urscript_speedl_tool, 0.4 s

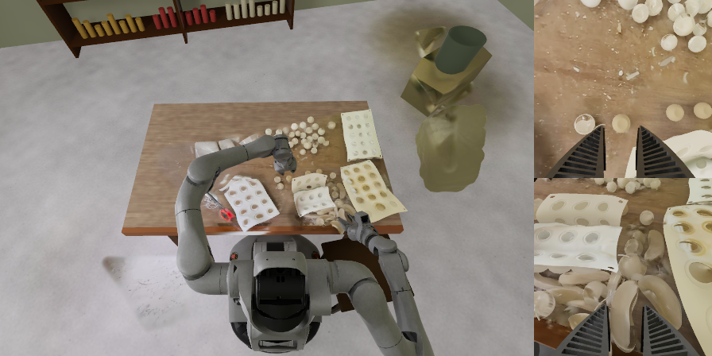R 348 1252 518, -21 70 69, 96 1 29, 39. L 82 1190 743, 14 96 25, 98 -17 10, 39. Camera 1288, -2 86 51, 100 2 0

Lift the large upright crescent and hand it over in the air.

speedl(in_tool([0.005, 0.003, 0.001, -0.01, 0.01, -0.01]), a=5) # right
rq_move(168) # right
speedl(in_tool([-0.001, 0.001, 0.001, 0.00, 0.00, 0.00]), a=5) # left
rq_move(167) # left
